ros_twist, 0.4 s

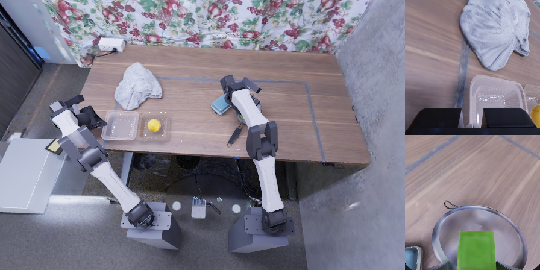R 512 -162 64, 37 -58 -72, -78 -62 10, 66. L 413 504 53, 66 -36 -66, 6 -85 52, 1. Camera -140 24 981, 49 1 -87, 4 -100 1

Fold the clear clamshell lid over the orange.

right_twist: {linear: {x: -0.037, y: 0.073, z: 0.083}, angular: {x: 0.00, y: -0.29, z: 0.01}}
right_gripper: {position: 0.066}
left_twist: {linear: {x: 0.004, y: -0.012, z: 0.055}, angular: {x: 0.36, y: 0.01, z: -0.01}}
left_gripper: {position: 0.000}
